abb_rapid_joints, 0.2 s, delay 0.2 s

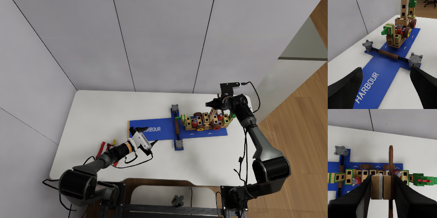R joints 16 91 -83 -7 54 12, 409 -220 268, 50 6 -87, 10 -99 -1, 31. L joints -11 82 -16 51 -44 -18, 268 119 174, 60 -70 -40, -79 -61 -11, 78. Camera -82 42 1089, 48 1 -88, 2 -100 0
T_ROB_R: MoveAbsJ [15.7,91.4,-82.6,-7.5,54.4,11.6], vmax, fine, tool0;
T_ROB_R: g_MoveTo 31.2;
T_ROB_L: MoveAbsJ [-11.4,82.1,-16.1,51.0,-43.6,-18.0], vmax, fine, tool0;
T_ROB_L: g_MoveTo 77.8;

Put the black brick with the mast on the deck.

T_ROB_R: MoveAbsJ [15.6,91.5,-81.8,-7.3,53.6,11.6], vmax, fine, tool0;
T_ROB_R: g_MoveTo 18.1;
T_ROB_L: g_MoveTo 78.2;
